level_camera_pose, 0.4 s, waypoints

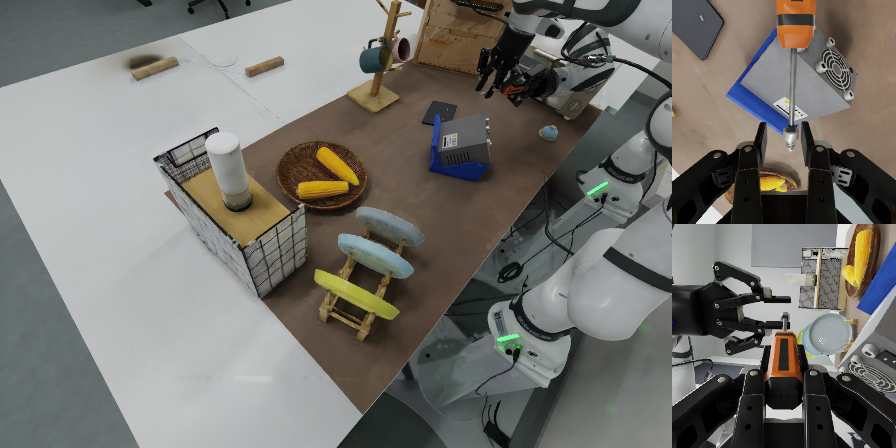R 575 502 849, -89 -12 -45, -11 99 -4, 25. L 467 486 803, -9 100 -4, 47 0 -88, 36. Camera 743, 6 83 55, 100 -8 0
R644626462411488455489599496025 L617622451491600496547500412036

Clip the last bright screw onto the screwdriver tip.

R645626464411488456489599496000 L616619450491599495546500411036
